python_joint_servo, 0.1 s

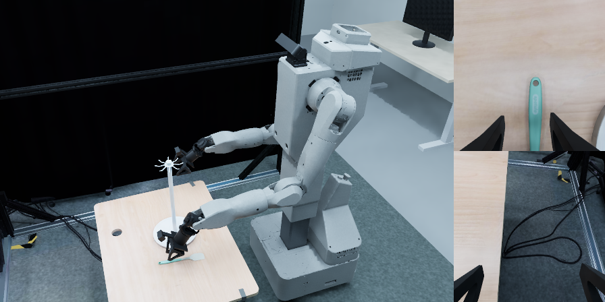R joints 5 -9 -1 96 -1 -40 0, 605 -299 92, 78 -9 -61, 0 -99 14, 89. L joints 25 7 -4 -60 2 50 6, 767 260 55, 57 -3 -82, -7 -100 -2, 42. Torso joints -345. Base. Camera 924 1507 1447, -26 -78 -56, -95 32 0
right.servo_j([0.080, -0.159, -0.010, 1.684, -0.013, -0.704, -0.003])
right.gripper.move(0.089)
left.servo_j([0.441, 0.127, -0.077, -1.047, 0.037, 0.878, 0.110])
left.gripper.move(0.042)
torso.move(-0.345)
base.move(0.000, 0.000, 0.000)

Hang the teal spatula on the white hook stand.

left.servo_j([0.450, 0.126, -0.077, -1.033, 0.037, 0.872, 0.110])
